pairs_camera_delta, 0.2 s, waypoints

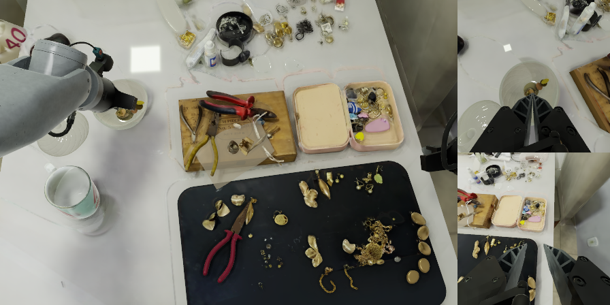R 361 -7 773, -12 -14 98, 98 -18 9, 28. L -234 -100 919, 12 4 99, 96 25 -12, 0. Camera 830, 0 -43 -90

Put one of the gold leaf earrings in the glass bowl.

R: position x=+0 y=+0 z=+0 grip=-1 | L: position x=-1 y=+5 z=+9 rotation rx=-0.2 ry=-0.1 rz=+0.0
